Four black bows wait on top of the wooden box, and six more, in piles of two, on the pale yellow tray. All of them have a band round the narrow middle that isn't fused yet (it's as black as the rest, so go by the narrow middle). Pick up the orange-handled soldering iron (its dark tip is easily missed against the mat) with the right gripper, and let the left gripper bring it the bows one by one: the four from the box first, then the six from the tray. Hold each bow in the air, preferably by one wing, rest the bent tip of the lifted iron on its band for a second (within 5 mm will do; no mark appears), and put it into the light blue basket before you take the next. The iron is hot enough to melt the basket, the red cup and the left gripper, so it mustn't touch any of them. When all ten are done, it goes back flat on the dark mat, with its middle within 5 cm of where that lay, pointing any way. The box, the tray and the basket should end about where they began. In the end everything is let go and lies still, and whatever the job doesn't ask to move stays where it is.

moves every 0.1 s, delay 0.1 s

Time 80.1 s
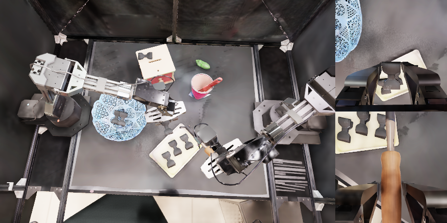C571 R545693272499599517421509439029 L492711315500600500402500481033

R505483488497498504490 L426495531500522500490
R500486493497499504490 L426499530500522500490
R499487493497499504490 L426503529500522500490
R499487493497499504490 L441523524501517501490
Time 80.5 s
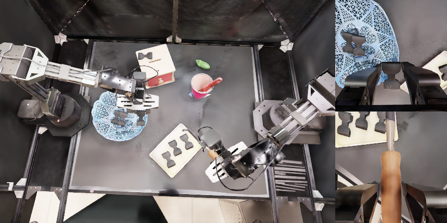C571 R546692271499599516422509438029 L467708324502600500401502511033

R499487494498499503490 L456541519501513502490
R499489494498499503490 L476555511501507502490
R500494497 L490558506
R500498499 L496555503
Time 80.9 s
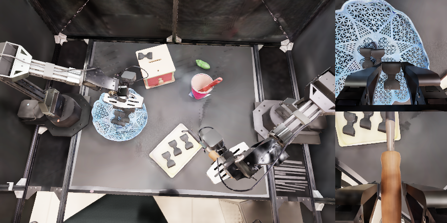C571 R546689269496599514422506438029 L459722328503600500402503522033

L496551503500500504490
L495534503500500504490
L492519503500500503490
L492511503
